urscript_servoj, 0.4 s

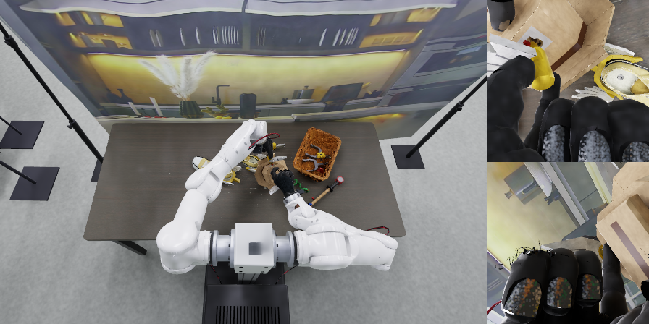R joints -88 -31 35 -116 -114 40 11, 408 -161 169, 64 4 -76, -69 -39 -61, 40, tips -6 -130 205, -1 -178 199, 2 -128 109, 15 -127 98, 24 -125 89. L joints 30 -96 -40 -51 38 30 -72, 484 -110 194, -60 -56 -57, 59 17 -79, 15, tips -8 147 188, -3 164 183, -18 123 105, -6 123 92, 0 126 80. Camera -151 42 1347, 47 -2 -88, 0 -100 2
servoj([-1.5441, -0.5444, 0.6054, -2.0238, -1.9898, 0.6919, 0.1930]) # right
rq_move(142) # right
set_thumb([-0.006, -0.130, 0.205]) # right
set_index([-0.001, -0.178, 0.199]) # right
set_middle([0.002, -0.128, 0.109]) # right
set_ring([0.015, -0.127, 0.098]) # right
set_little([0.024, -0.125, 0.089]) # right
servoj([0.5315, -1.6696, -0.6952, -0.8975, 0.6706, 0.5307, -1.2561]) # left
rq_move(212) # left
set_thumb([-0.008, 0.147, 0.188]) # left
set_index([-0.003, 0.164, 0.183]) # left
set_middle([-0.018, 0.123, 0.105]) # left
set_ring([-0.006, 0.123, 0.092]) # left
set_little([0.000, 0.126, 0.080]) # left

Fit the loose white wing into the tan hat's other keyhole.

rq_move(255) # right
set_index([-0.002, -0.178, 0.199]) # right
servoj([0.5108, -1.6634, -0.6435, -0.8703, 0.6090, 0.5345, -1.2254]) # left
rq_move(255) # left
